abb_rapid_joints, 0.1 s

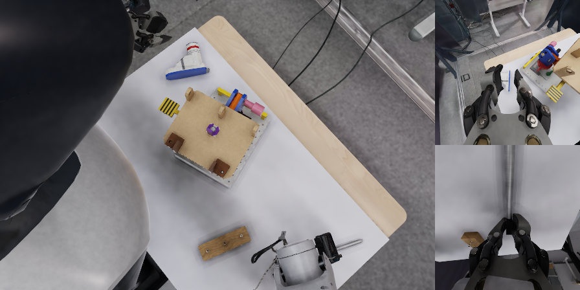R joints -44 -31 -1 -92 27 46 19, 254 -310 12, 0 0 -100, -38 -92 0, 12. L joints 8 -11 42 -118 15 21 25, 374 269 250, 80 -37 -47, -42 -91 0, 22. Camera 142 -192 1115, 17 20 -96, 76 -65 0
T_ROB_R: MoveAbsJ [-43.8,-31.2,-0.8,-91.8,26.8,45.6,18.9], vmax, fine, tool0;
T_ROB_R: g_MoveTo 11.7;
T_ROB_L: MoveAbsJ [8.2,-11.2,41.9,-117.8,15.0,21.0,25.5], vmax, fine, tool0;
T_ROB_L: g_MoveTo 21.8;

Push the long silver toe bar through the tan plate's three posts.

T_ROB_R: MoveAbsJ [-43.8,-31.2,-0.7,-91.8,26.8,45.6,18.9], vmax, fine, tool0;
T_ROB_R: g_MoveTo 42.2;
T_ROB_L: g_MoveTo 22.9;
